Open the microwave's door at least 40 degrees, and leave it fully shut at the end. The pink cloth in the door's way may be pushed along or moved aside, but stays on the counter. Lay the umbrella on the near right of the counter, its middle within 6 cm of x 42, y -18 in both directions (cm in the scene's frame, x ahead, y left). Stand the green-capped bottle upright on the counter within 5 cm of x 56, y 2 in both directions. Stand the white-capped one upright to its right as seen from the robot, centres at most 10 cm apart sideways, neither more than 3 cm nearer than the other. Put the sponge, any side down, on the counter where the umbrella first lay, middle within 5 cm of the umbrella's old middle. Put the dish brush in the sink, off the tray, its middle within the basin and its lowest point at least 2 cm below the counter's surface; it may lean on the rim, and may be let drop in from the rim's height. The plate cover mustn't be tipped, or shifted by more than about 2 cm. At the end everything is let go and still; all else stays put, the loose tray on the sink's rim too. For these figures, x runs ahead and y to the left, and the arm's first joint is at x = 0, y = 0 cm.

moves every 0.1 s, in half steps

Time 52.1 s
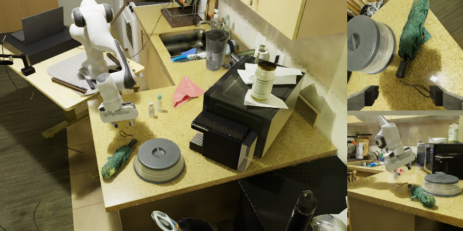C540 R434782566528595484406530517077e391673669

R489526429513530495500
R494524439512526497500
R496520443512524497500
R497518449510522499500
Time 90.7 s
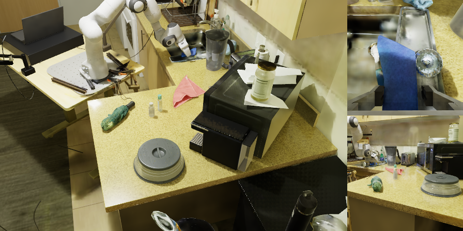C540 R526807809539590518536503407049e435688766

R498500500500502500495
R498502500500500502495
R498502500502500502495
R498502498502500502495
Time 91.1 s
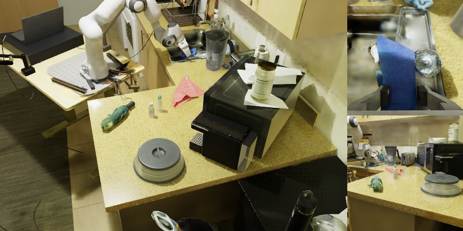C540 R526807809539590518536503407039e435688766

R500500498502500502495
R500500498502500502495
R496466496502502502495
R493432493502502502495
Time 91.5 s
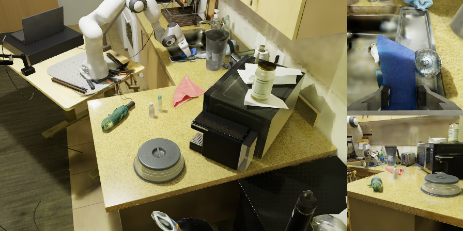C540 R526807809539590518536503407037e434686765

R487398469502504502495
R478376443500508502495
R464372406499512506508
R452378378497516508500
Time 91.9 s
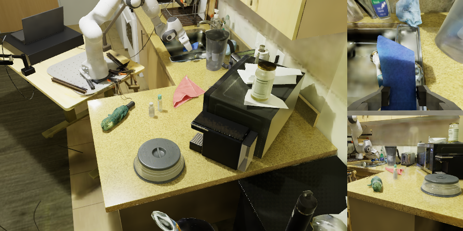C540 R529792804543589518533503406037e431678762

R450414400497514510500
R444418396497514510500
R441418393499514510500
R440408381499516510500
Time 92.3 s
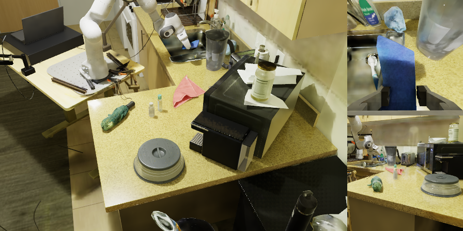C540 R527781790544589514525503403038e425666755

R441398369499518510500
R440392365499518510500
R437392367499518510500
R438404385499514508500
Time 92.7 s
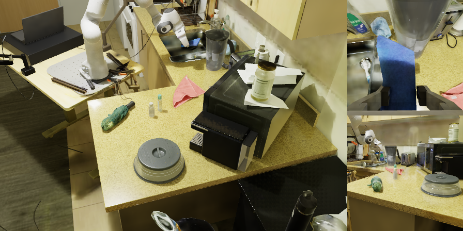C540 R525766771545589509514503401038e416656747

R438418401499510508500
R444448438499504508500
R451474465499500508500
R457492484497496508500
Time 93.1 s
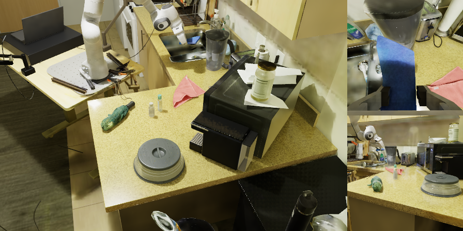C540 R522758762545589508509504400038e409650742

R463500492497494508500
R467500493497494508500
R471498493497494506500
R471498493497494506500
R471496493497494506500
R471496493497494506500
R471496493497494506500
R471496493497494506500
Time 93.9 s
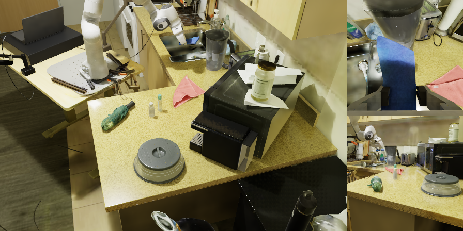C540 R521758762544589508509504400038e408650742

R471496493497494506500
R475496493497496506500
R480494496
R488496497
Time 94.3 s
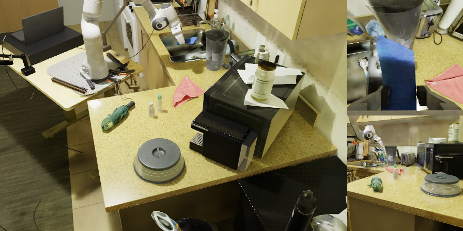C540 R518758761542590507510503401038e407649741

R494498497
hold
hold
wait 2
R505500488e504502496
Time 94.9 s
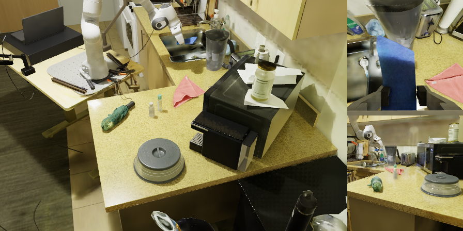C540 R517758761542591507510503401038e406648741

R518502460500508500500e511504489
R537504413500518500500e522510478
R557508359500530500500e536518466
R575512303500542500500e551526451
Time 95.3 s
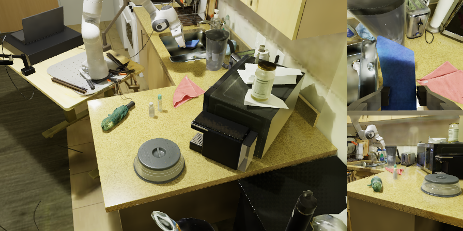C540 R520757747542591504501503400038e407649737

R584520251500552500500e565538436
R581530203500562500500e575548419
R563530281502546500500e565544438
R548536254502552498500e564550426
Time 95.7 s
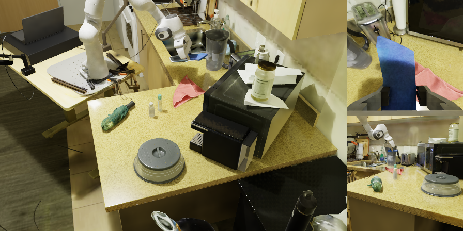C540 R527759706541591492475503403038e413652726

R525540217502560498500e560558408
R521532281502548498500e548548427
R493538222500556500500e542558402
R457542178500564500500e532566383
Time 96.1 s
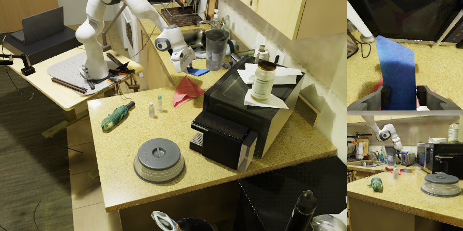C540 R524762666538591482451503413038e416657714

R467536251500552498500e528556406
R426542207500558498500e516564387
R384548184500566498500e501572373
R412540262500552498500e502562402
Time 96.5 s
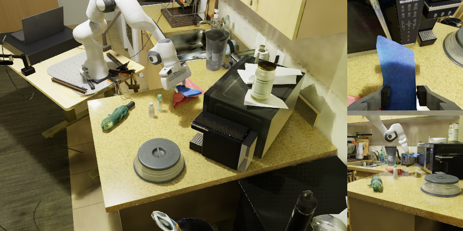C540 R507766622531591472428504431038e415663698

R367544233498558500500e486568386
R329548227498562500500e470574380
R374540296498548500500e479564407
R334544282498552500500e464570400
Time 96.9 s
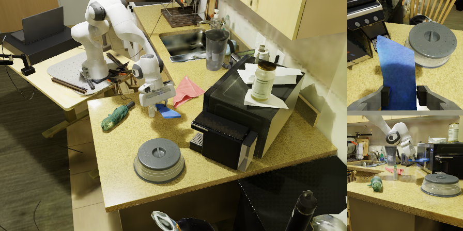C540 R480770585522591465412503453038e409669683

R311546287498556498500e454572401
R363538343498542498500e468562424
R337540342498544500500e458564423
R334540358498542500500e453564429
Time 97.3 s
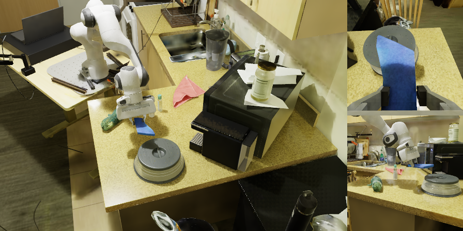C540 R451773561514591461403504474038e401675672

R329540366498542500500e449564432
R345538385496538500500e454560441
R394532417496528500500e469550455
R455526449496518500500e489540471
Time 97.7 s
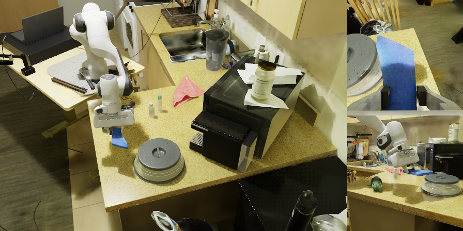C540 R426777546507591459401504491038e393679665

R501520472498510500500
R522514482
R524514486
R518514486
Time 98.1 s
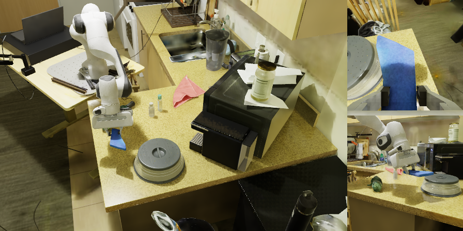C540 R426777545507591459400504492038e392680664

R514514485
R512516485
R512516485
R512516485
R512516485
R512516485
R509514487
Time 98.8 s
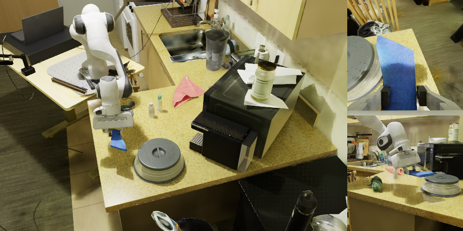C540 R426778545507591459400504493038e393681664

R507512491
R503506494
R500500496
R498496496
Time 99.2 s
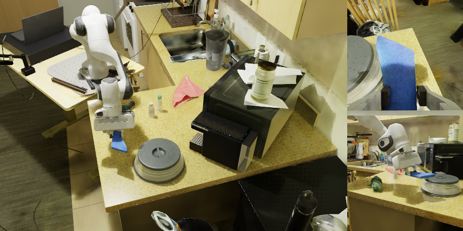C540 R427779544506591459400504494038e393683663

R498496498
R498496498
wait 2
R498528500
R498558500
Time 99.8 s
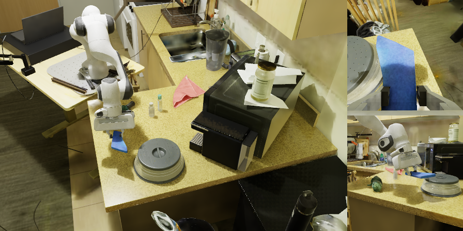C540 R427780544506591459400504494038e393684663

R498584500
R498600496
R501596492
R501584488492500499500
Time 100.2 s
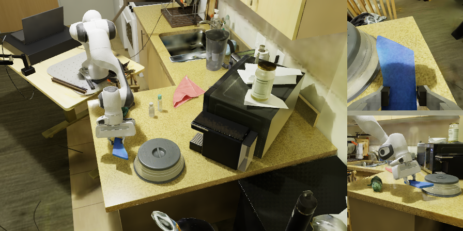C540 R427794545506592461400503494038e394691660

R501568486492500499500
R501552486492500499500
R501538486492500499500
R501528488494500499500
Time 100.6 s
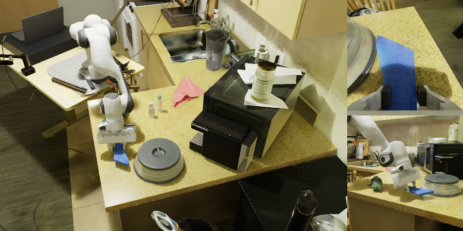C540 R427803545506592461400503494038e395698658

R499520488494500499500
R499516490494500499500
R499514490494500499500
R499516492494500499500
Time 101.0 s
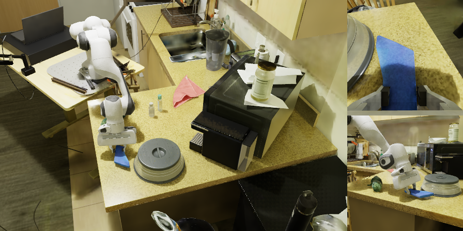C540 R427807545505592461400503494038e396701657

R497516492492500499500
R497514492492500499500
R497510492494500499500
R497506494
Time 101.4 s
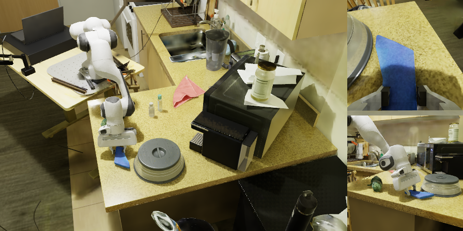C540 R427808544506591460400503493038e396703657

R499506494
R498504496
R498504496
R496504498
R496504498
R496504498
R496504498
R496504498
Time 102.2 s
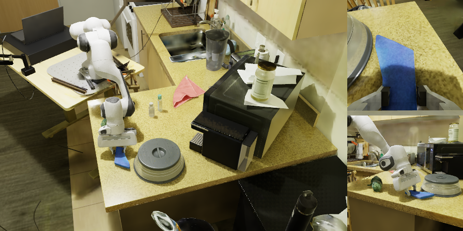C540 R427808544506591460400503493038e396703657

R498504498
R498502498
hold
hold
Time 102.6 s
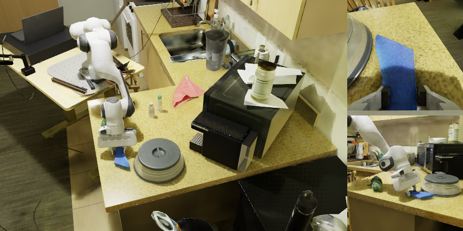C540 R427809544506591459400503493038e396703657

R498502500498502500537
R498502500498502500537
R500500500498500500524
hold
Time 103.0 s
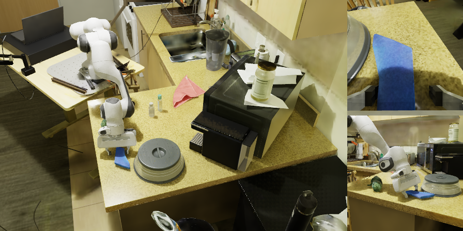C540 R427810544506591459400503494075e396704656

R502494498
R502492498
R502492498
R502492498
R502448504
R501406512
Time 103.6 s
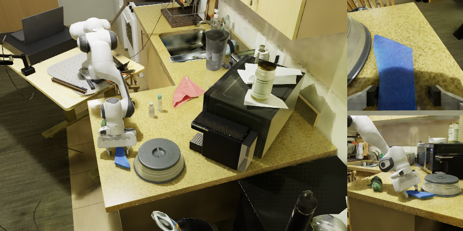C540 R427808543506590458400504494072e396703657

R498366522
R494340536
R489334549506500503500
R486338561510500503500
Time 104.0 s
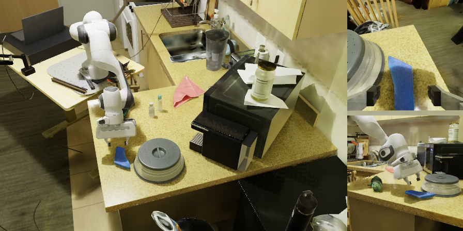C540 R428788542507588454400504493072e395691660

R484386561510500503500
R484434557512500503500
R485476549510500503500
R488498541510500503500
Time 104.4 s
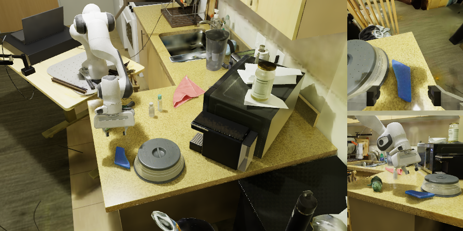C540 R427777545507589455400504494072e394681665

R490502535508498503500
R493496529506498503500
R495492526506498503500
R496490524
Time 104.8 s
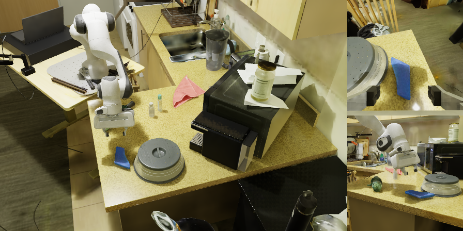C540 R427778546506590456400504494072e394680665

R496490524
R496490524
R496490524
R496488522
R496490518
R497492512
